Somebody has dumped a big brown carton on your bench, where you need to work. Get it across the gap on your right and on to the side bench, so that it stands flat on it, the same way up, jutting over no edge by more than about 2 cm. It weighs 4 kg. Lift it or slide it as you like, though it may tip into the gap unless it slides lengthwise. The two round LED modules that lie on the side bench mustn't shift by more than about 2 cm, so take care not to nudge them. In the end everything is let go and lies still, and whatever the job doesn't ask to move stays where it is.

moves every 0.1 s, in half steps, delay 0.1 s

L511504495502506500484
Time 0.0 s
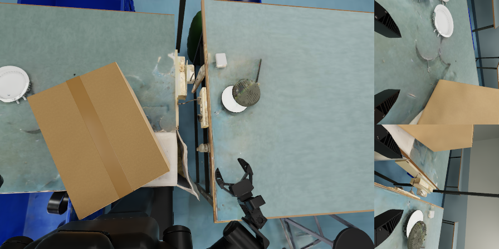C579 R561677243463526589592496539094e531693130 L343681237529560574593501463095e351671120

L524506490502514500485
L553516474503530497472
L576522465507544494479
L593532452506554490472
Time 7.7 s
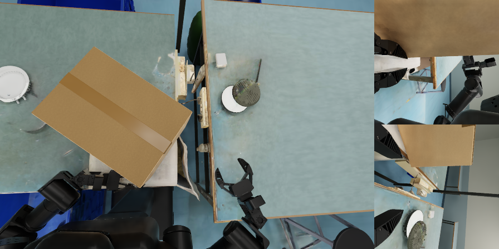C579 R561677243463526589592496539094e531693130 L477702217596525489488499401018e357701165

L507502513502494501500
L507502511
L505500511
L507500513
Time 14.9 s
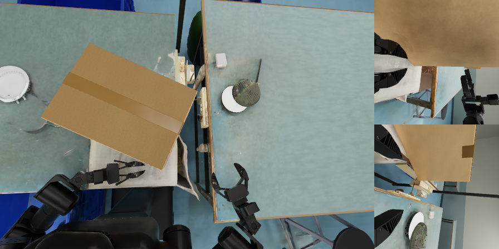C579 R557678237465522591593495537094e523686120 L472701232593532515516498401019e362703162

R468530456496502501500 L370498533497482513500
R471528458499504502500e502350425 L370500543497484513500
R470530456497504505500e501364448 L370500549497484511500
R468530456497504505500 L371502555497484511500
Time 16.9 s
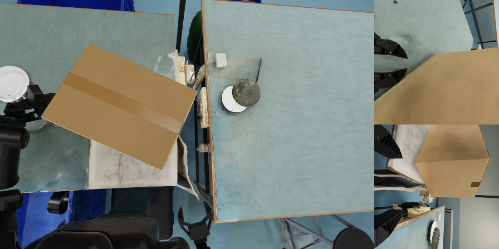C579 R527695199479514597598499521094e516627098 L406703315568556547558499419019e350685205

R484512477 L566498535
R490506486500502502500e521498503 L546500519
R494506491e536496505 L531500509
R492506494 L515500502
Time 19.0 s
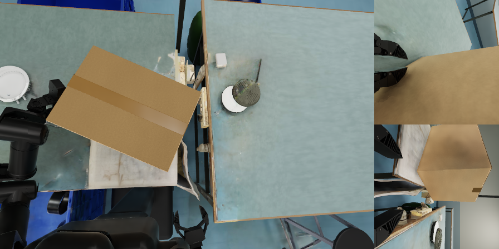C579 R524697195480514597598500520094e520626098 L420702320561558554565502424016e361688212

L556498467499510494500
L556498467499510494500
L553498466499508494500
L555498466499508494500
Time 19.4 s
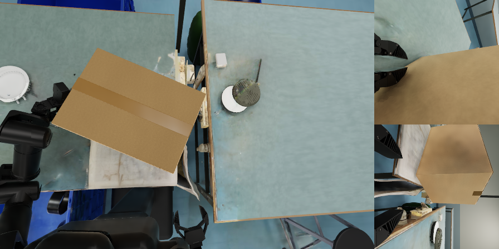C579 R524697195480514597598500520094e520626098 L424702317561558554565503424016e362690211

L555498466499510494500
L553498466499510494500
L553498466497508495500
L555500466497508495500
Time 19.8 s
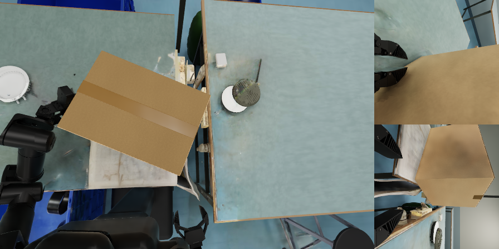C579 R524697195480514597598500520094e520626098 L428702314561557555566502425016e364692210

L557498465499510494500
L555498466499510494500
L553498464499508494500
L555498464499508496500
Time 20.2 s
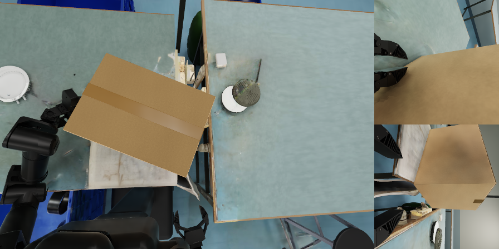C579 R524697195480514597598500520094e520626098 L432702312561557555566502425016e367693210

L555498464499510494500
L555498464499510494500
L553500464497508495500
L553500466497508497500
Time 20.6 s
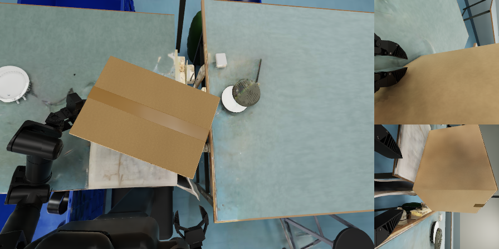C579 R524697195480514597598500520094e520626098 L436702309561556556566502425016e369695208

L548500469499510496500
L546498470499510494500
L544498470497508495500
L546500468497510495500e504502499
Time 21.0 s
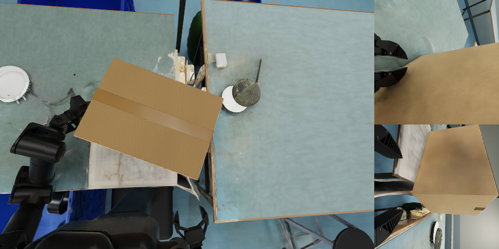C579 R524697195480514597598500520094e520626098 L439702307561556556567502426016e371696208

L546498468499510494500e501502498
L544498468499510496500
L542500469497510497500
L544500468497510495500
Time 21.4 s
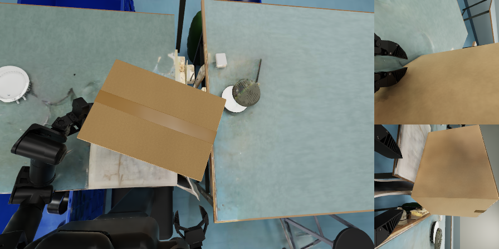C579 R524697195480514597598500520094e520626098 L441701305561556557567502426016e371697208

L542500471497510495500
L542500471497510497500
L540500471497510497500
L542500471497510495500
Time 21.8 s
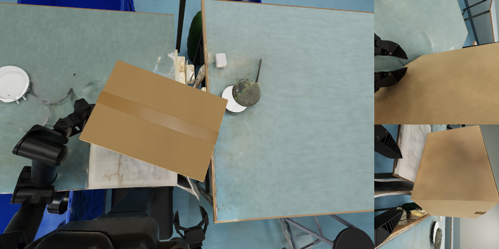C579 R524697195480514597598500520094e520626098 L443701304560556557567502426016e372697208

L542500471497510495500
L540502471497510495500e498500499
L538502472497510497500e496498499
L536502472497510497500
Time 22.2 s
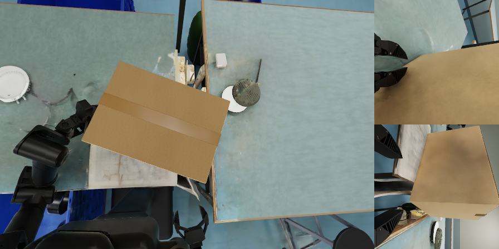C579 R524697195480514597598500520094e520626098 L445701303561556557567502426016e372697207

L536502472497508497500
L538502472497510497500
L540502469497510495500
L540502469497510495500
